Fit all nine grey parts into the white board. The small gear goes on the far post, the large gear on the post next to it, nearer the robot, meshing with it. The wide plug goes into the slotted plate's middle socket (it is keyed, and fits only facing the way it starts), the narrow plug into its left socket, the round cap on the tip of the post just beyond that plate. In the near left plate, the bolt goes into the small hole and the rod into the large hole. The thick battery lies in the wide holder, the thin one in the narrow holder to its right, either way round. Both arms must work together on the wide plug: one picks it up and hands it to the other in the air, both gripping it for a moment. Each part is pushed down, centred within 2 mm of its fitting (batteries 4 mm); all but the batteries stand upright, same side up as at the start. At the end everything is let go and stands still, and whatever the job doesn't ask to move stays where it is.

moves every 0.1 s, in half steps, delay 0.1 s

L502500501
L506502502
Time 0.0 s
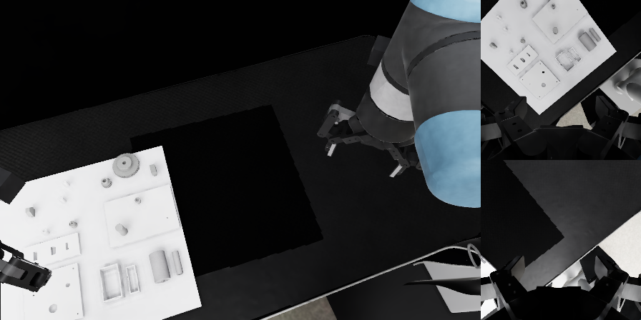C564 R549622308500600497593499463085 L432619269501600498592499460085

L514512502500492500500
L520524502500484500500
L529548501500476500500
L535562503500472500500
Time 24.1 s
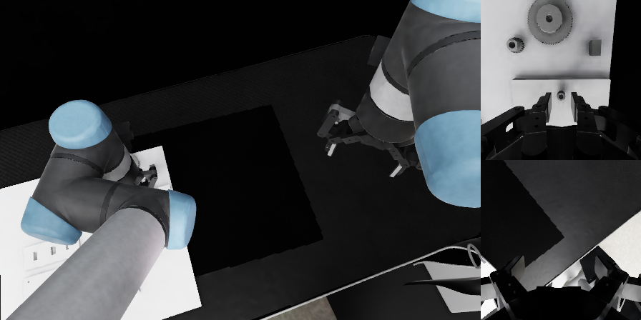C564 R549622308500600497593499463085 L447682316500600500595500530025

L501526498
L501516498
L500510500
L500504500
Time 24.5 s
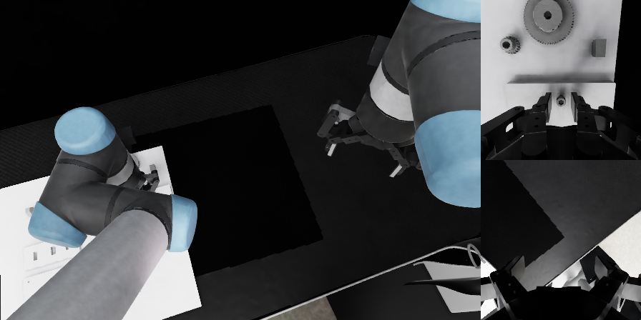C564 R549622308500600497593499463085 L447686316500600500595500530025

hold
hold
hold
L501500498500500500475
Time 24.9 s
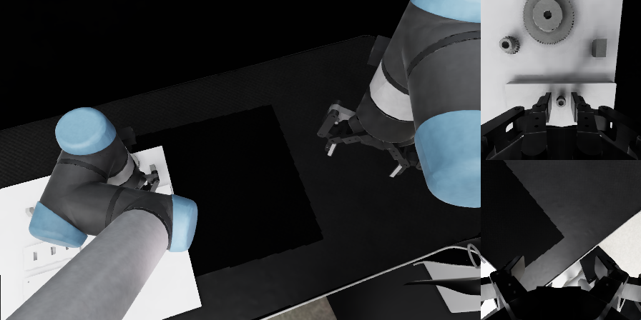C564 R549622308500600497593499463085 L447687316500600500595500530025

L501500498500500500475
L500500500500500500475
L500500500500500500488
L500500500500500500489
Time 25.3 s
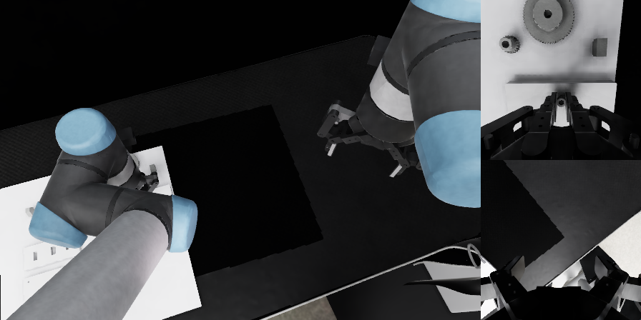C564 R549622308500600497593499463085 L447687316500600500595500530011

L500500500500500500489
L500494500500500500489
L500488500
L500470500
L499458502
L491434489
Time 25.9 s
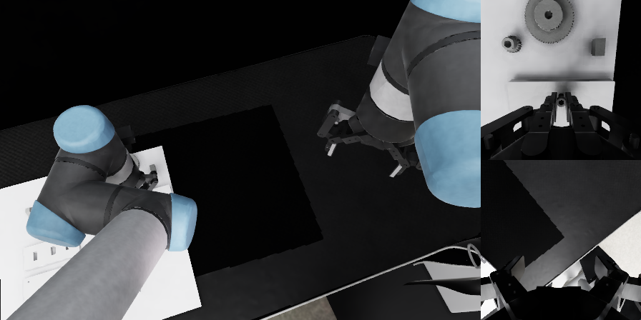C564 R549622308500600497593499463085 L447685315500600500595500530011

L482420477
L457432442
L439458415
L419488384
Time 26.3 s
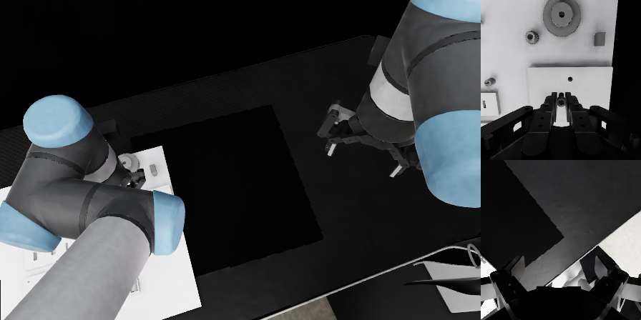C564 R549622308500600497593499463085 L442673309500600499595500530011

L410500373
L406524367
L407536370
L424548394
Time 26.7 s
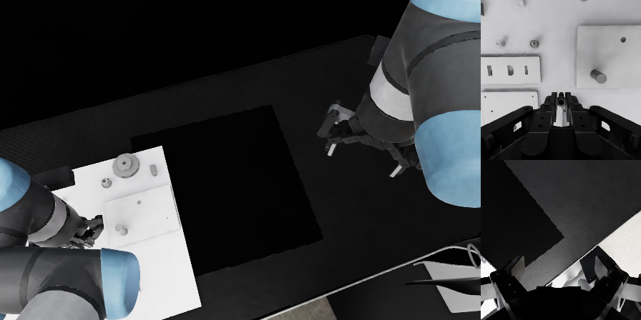C564 R549622308500600497593499463085 L426674286500600500595500530011

L441548416
L466538454
L481528473
L494512492
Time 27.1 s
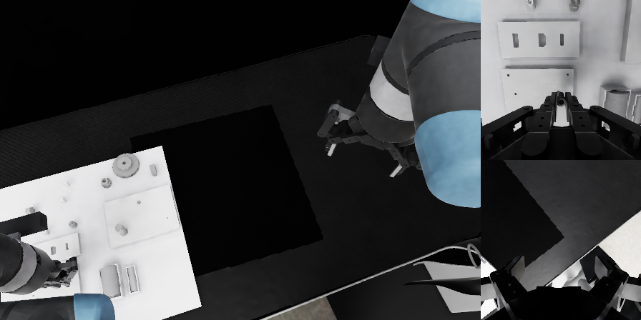C564 R549622308500600497593499463085 L416682272500600500595500530011

L497506495
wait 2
L499502497
L499504497
L499504497
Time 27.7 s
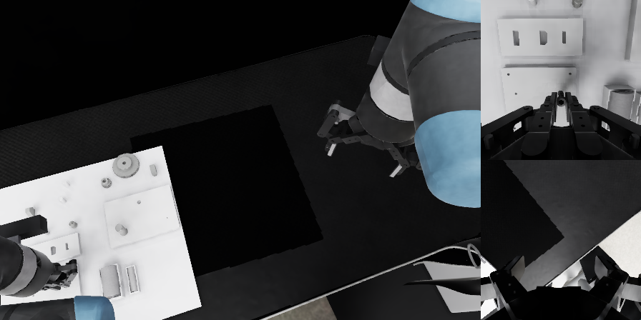C564 R549622308500600497593499463085 L416683271500600500595500530011

L500504500
L500504500
L500506500
L500506500
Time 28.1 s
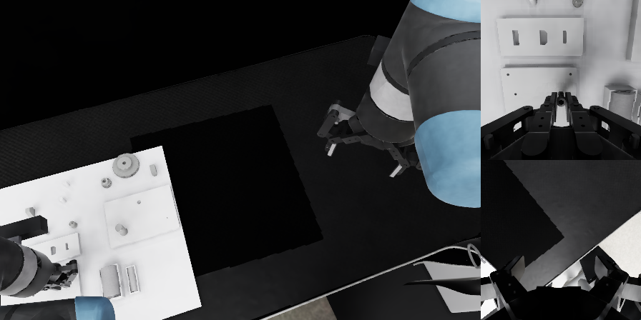C564 R549622308500600497593499463085 L416684271500600500595500530011

L500504500
L501502498
hold
hold
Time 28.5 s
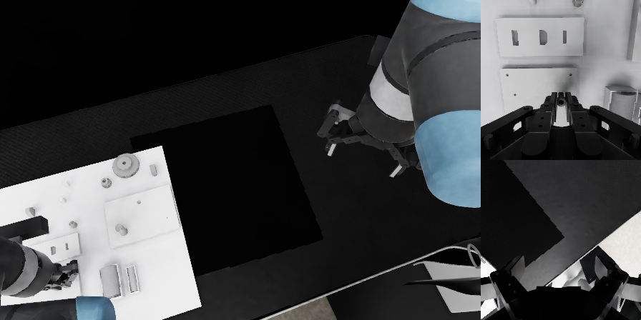C564 R549622308500600497593499463085 L416685271500600500595500530011

hold
hold
L500502500
hold
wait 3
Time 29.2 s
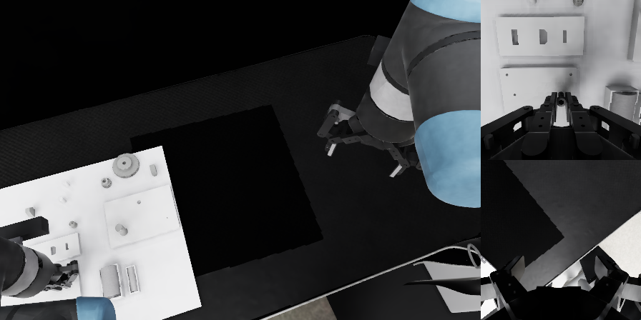C564 R549622308500600497593499463085 L416685271500600500595500530011

hold
L500504500
L500506500
L500508500
L500508500
L500506500
L500506500
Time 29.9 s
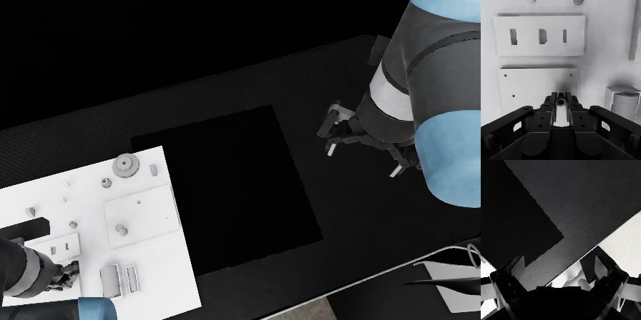C564 R549622308500600497593499463085 L416686271500600500595500530011

hold
hold
hold
hold
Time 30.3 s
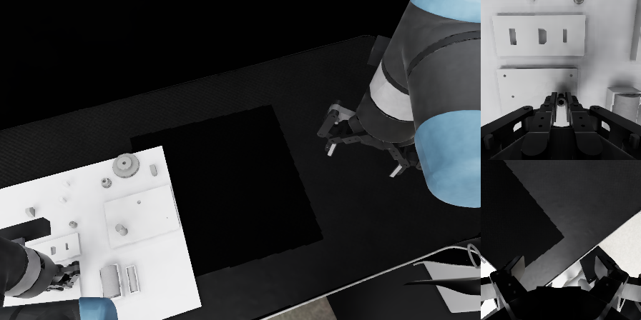C564 R549622308500600497593499463085 L416687271500600500595500530011

L500500500500500500514
L500500500500500500510
L500500500500500500510
hold
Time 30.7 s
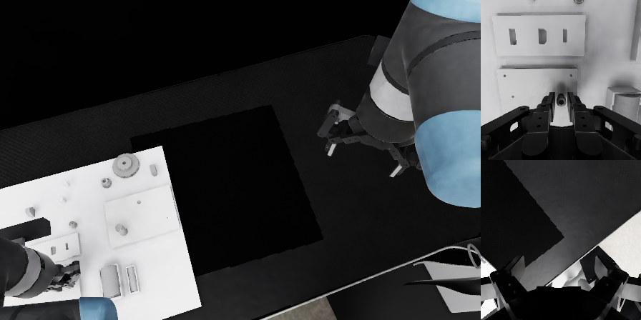C564 R549622308500600497593499463085 L416687271500600500595500530020

L500482500
L500466500
L503440505
L504428508
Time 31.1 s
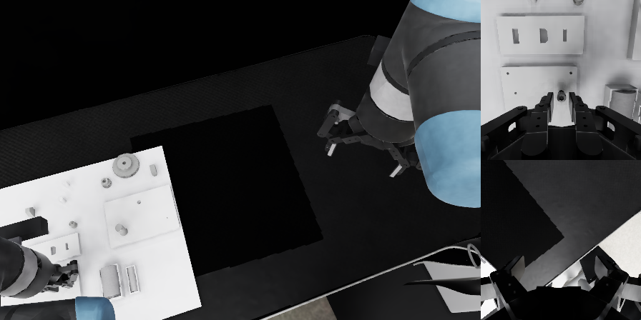C564 R549622308500600497593499463085 L416683271500600499595500530021

L525444533
L544468554
L572492584502500501505
L585496596500500500505
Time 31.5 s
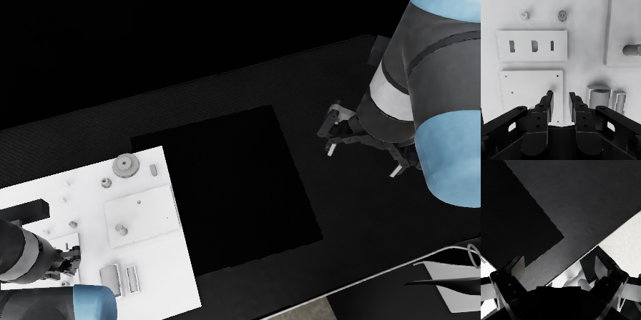C564 R549622308500600497593499463085 L421675277500600500595500530021

L589504602500500500508
L584504598
L563504572
L544502552
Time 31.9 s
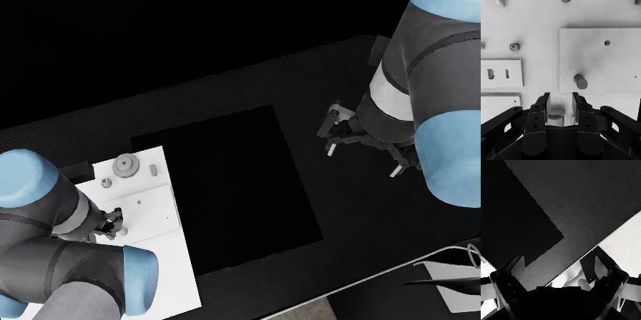C564 R549622308500600497593499463085 L435676292500600499595500531028

L520500523
L508498513
L503496503
L501496503
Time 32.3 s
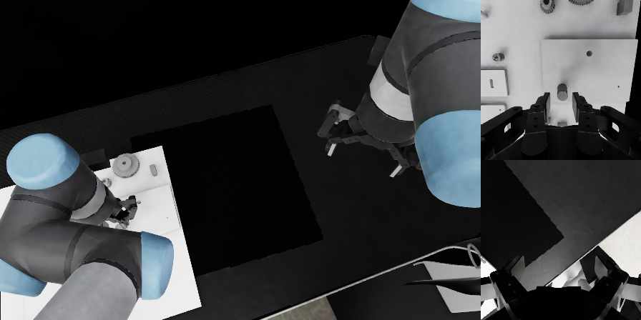C564 R549622308500600497593499463085 L440676298500600499595500530029

L501498503
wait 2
L501516503
L502534501
L500544500
L501540498
L501528498
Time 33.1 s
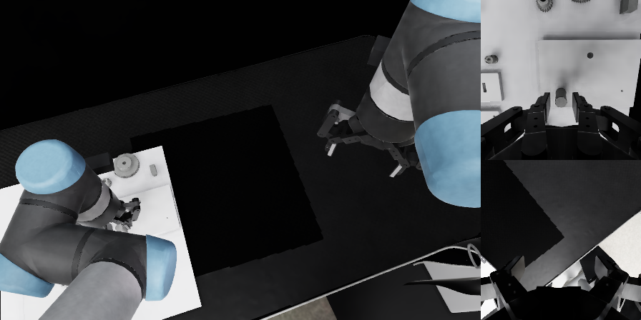C564 R549622308500600497593499463085 L441681299500600500595500530029

L499516497
L499506497
L499504497
L501504498
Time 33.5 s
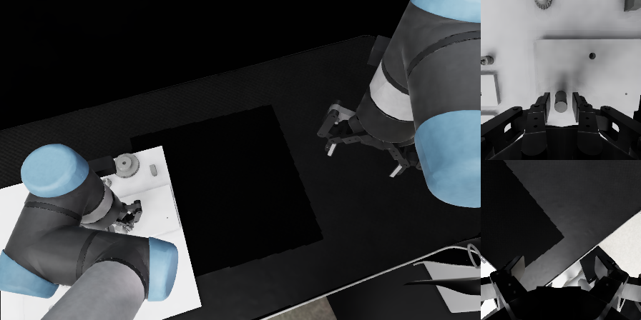C564 R549622308500600497593499463085 L441684299500600500595500530029

L501504498
hold
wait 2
L500500500500500500471
L500500500500500500471
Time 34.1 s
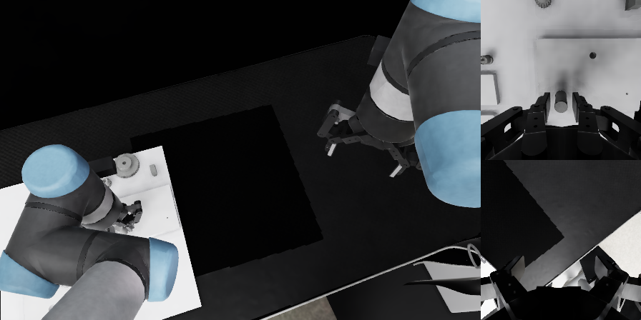C564 R549622308500600497593499463085 L441684299500600500595500530029

L500500500500500500472
L500500500500500500485
L500500500500500500485
L500500500500500500485
L500494500
L500488500
L500472500
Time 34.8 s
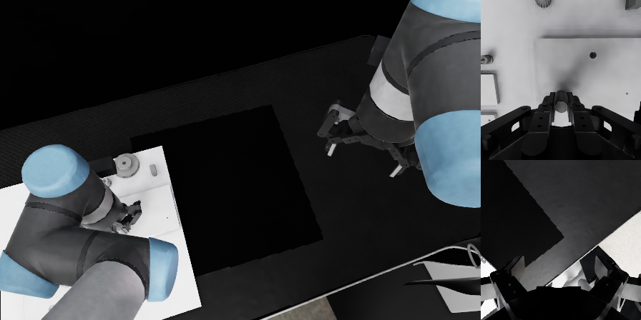C564 R549622308500600497593499463085 L441684299500600500595500530015

L500458500
L489434488
L478418476
L451430443
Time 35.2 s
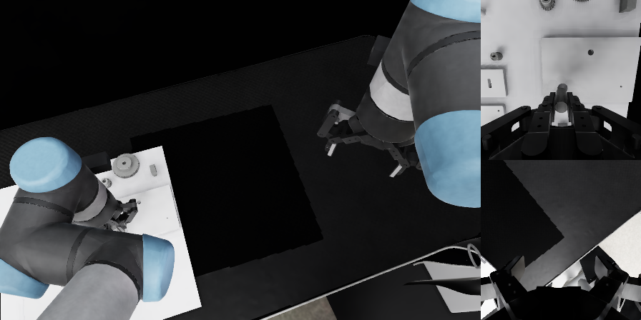C564 R549622308500600497593499463085 L440676297500600499595500530015

L432456416
L410486387
L402500379
L404522379
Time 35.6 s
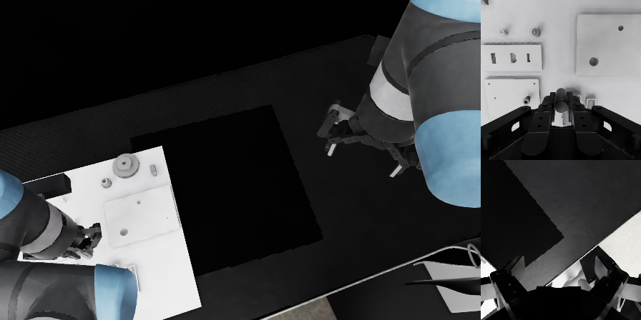C564 R549622308500600497593499463085 L427670281500600499595500530014

L412536388
L437546419
L456548446
L480538477
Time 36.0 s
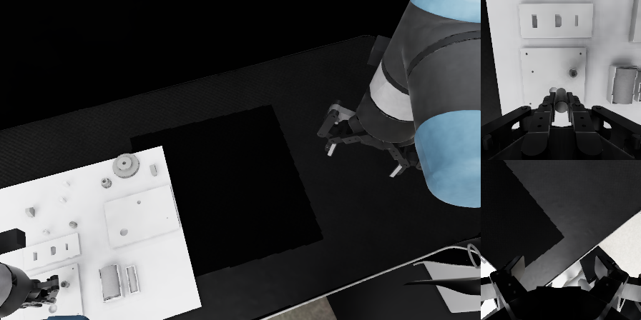C564 R549622308500600497593499463085 L413677263500600499595500530014

L490526491
L498510499
L498504499
hold
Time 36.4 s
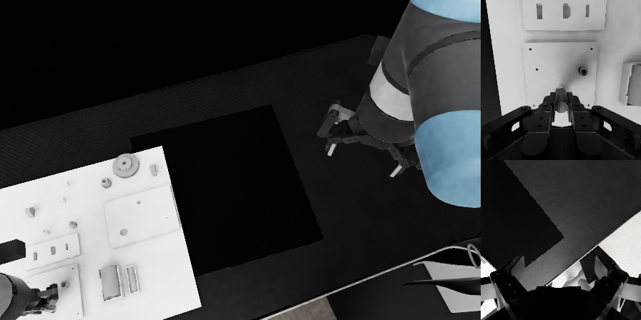C564 R549622308500600497593499463085 L411681261500600500595500530014

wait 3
L500502500
L499504497
L501504498
L500504500
hold
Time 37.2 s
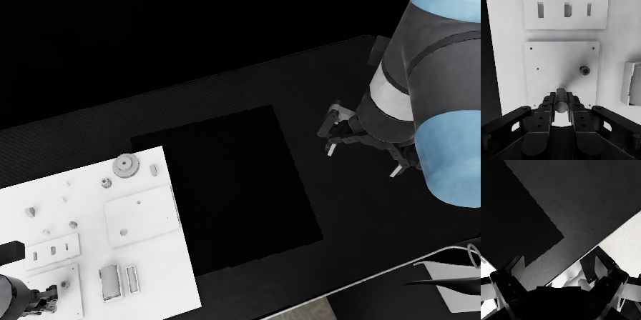C564 R549622308500600497593499463085 L411681260500600500595500530014

L500504500
L500504500
L500504500
hold
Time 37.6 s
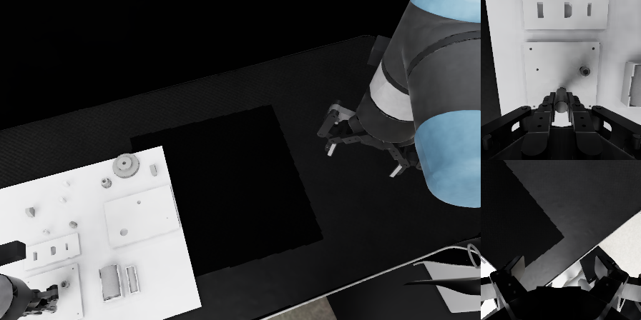C564 R549622308500600497593499463085 L411682260500600500595500530014

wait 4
L500502500
hold
hold
hold
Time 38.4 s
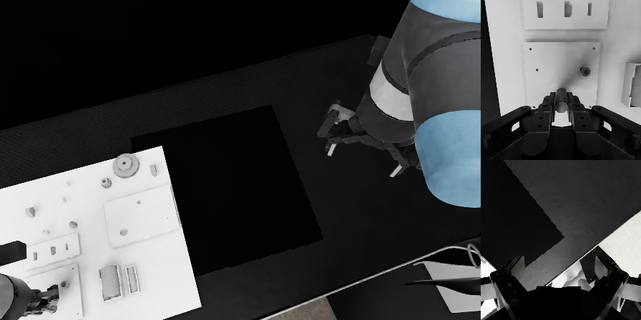C564 R549622308500600497593499463085 L411683260500600500595500530014

hold
L500504500
L500506500
L500508500
L500500500
L500500500
L501494498
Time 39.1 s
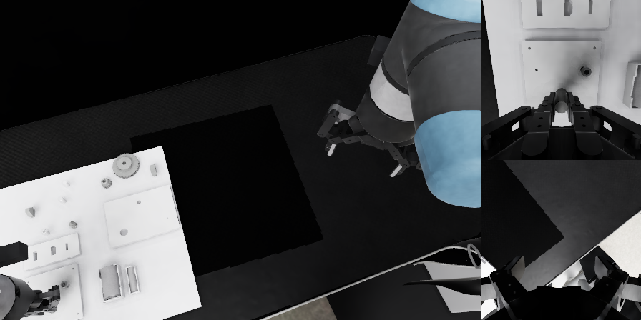C564 R549622308500600497593499463085 L411683260501600500595500530014

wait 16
L501500503
hold
L499502502
hold
L499504502
hold
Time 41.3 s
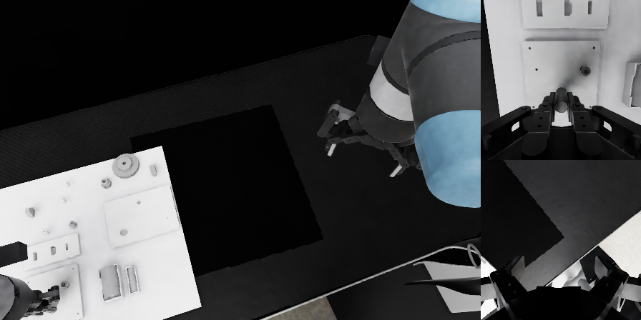C564 R549622308500600497593499463085 L411683260500600500595500530014

hold
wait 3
L500502500
L500504500
L501504498
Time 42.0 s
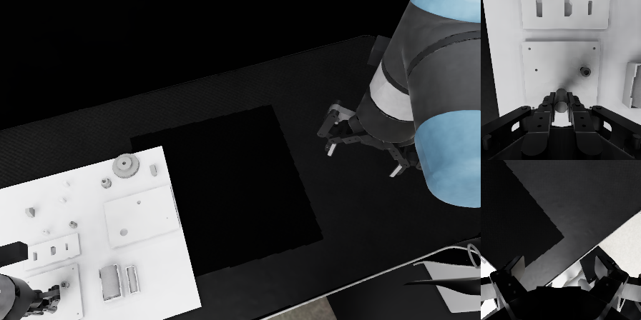C564 R549622308500600497593499463085 L411683260500600500595500530014

L501504498
hold
hold
hold
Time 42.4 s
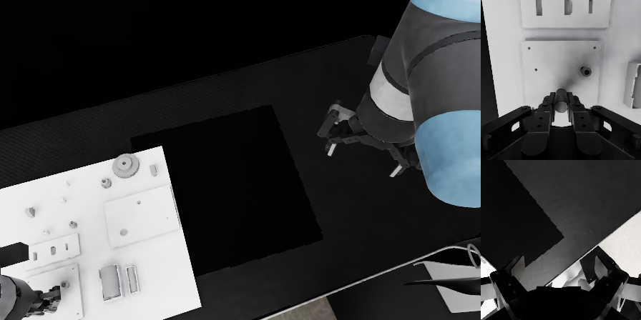C564 R549622308500600497593499463085 L411684260500600500595500530014

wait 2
L500500500500500500514
L500500500500500500510
L500500500500500500510
L500500500500500500505
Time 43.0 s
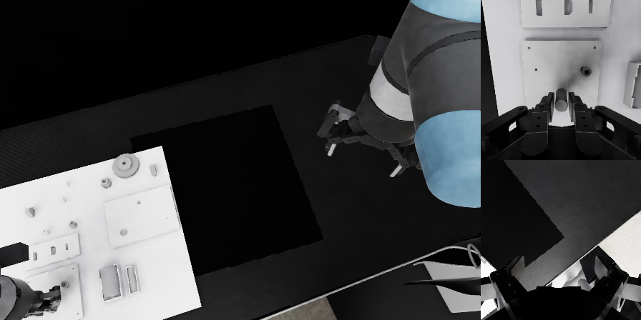C564 R549622308500600497593499463085 L411684260500600500595500530022

L500484500
L500466500
L499444502
L499434504
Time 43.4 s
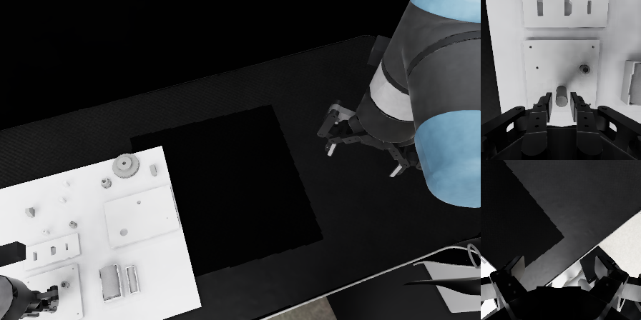C564 R549622308500600497593499463085 L411681260500600499595500530024

L500450519
L500472534
L500496571
L501504601
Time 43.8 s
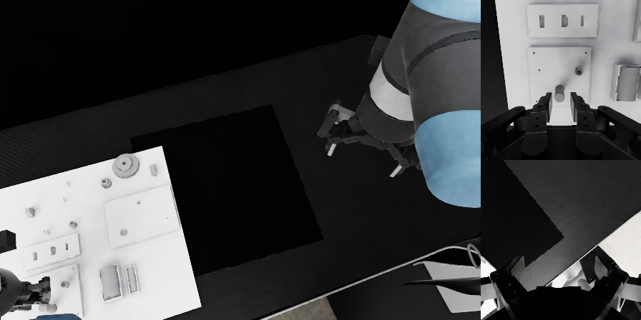C564 R549622308500600497593499463085 L411673264500600499595500530024

L504520633
L503530642
L502540639
L503540629
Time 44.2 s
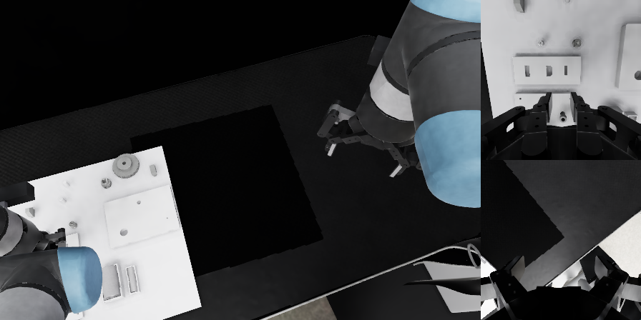C564 R549622308500600497593499463085 L411677286500600500595500530024

L504532594
L503522564
L502508528
L501502515
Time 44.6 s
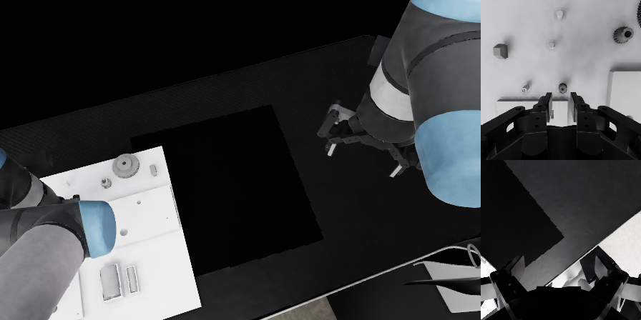C564 R549622308500600497593499463085 L412683302500600500595500530024

L501498504
L501498504
L501498504
hold
hold
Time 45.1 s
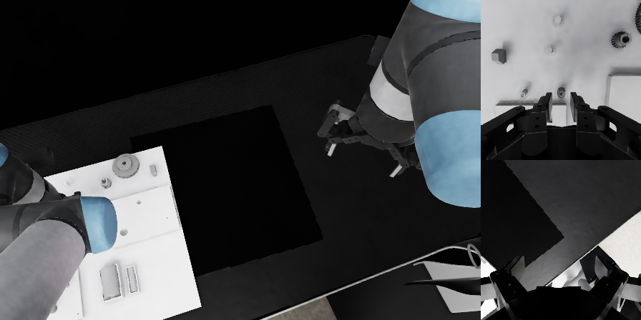C564 R549622308500600497593499463085 L412683303500600500595500530024

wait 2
L500516500
L501530498
L501536498
L501532498
L501522498
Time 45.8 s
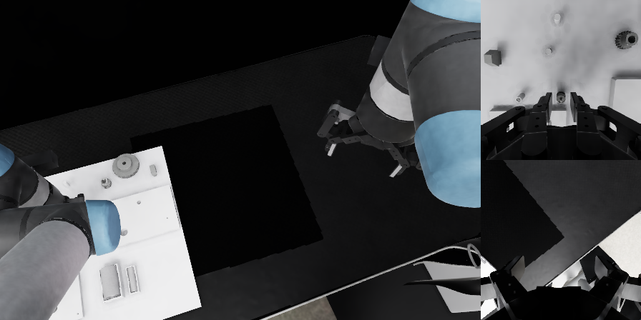C564 R549622308500600497593499463085 L412687303500600500595500530024

L499514496
L499506496
L499504496
L499502496
